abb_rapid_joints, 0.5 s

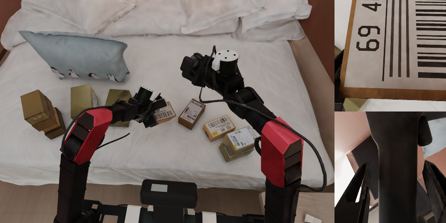R joints 29 119 -113 7 3 123, 507 -48 430, 81 51 -27, -50 37 -79, 44. L joints -27 124 -86 19 1 36, 432 109 168, 45 -23 -86, -82 -50 -29, 80. Camera 3 -6 919, 52 6 -85, 8 -100 -2
T_ROB_R: MoveAbsJ [29.4,119.1,-113.1,7.1,2.5,122.5], vmax, fine, tool0;
T_ROB_R: g_MoveTo 44.1;
T_ROB_L: MoveAbsJ [-27.5,123.8,-86.1,18.9,1.3,35.8], vmax, fine, tool0;
T_ROB_L: g_MoveTo 80.1;

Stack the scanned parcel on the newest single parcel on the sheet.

T_ROB_R: g_MoveTo 0.0;
T_ROB_L: MoveAbsJ [-31.1,124.6,-79.7,-4.1,0.7,19.1], vmax, fine, tool0;
T_ROB_L: g_MoveTo 39.5;
